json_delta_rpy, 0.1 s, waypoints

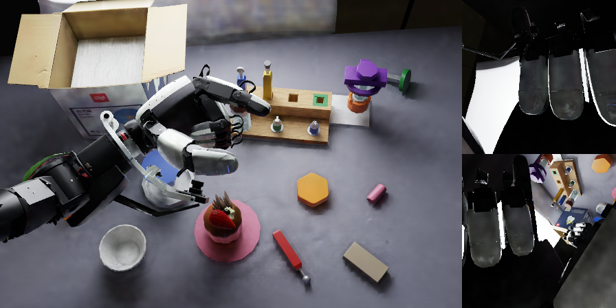R 354 -277 245, 1 0 -100, -99 -15 -1, 93, tips 34 133 69, 38 10 77, 22 73 5, 37 71 -9, 48 71 -25. L 430 19 209, -24 -66 71, 89 -45 -11, 64, tips 43 -116 73, 42 -27 77, 22 -72 11, 34 -72 -3, 47 -70 -18. Camera 136 -7 712, 47 7 -88, 1 -100 -8

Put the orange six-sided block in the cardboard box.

{"right": {"position": {"x": 0.2, "y": 0.1, "z": 0.1}, "rotation": {"roll": -0.7, "pitch": 0.3, "yaw": 0.2}}, "left": {"position": {"x": 5.3, "y": -22.0, "z": -8.7}, "rotation": {"roll": 9.3, "pitch": -14.2, "yaw": -6.3}, "grip": 0.65}}
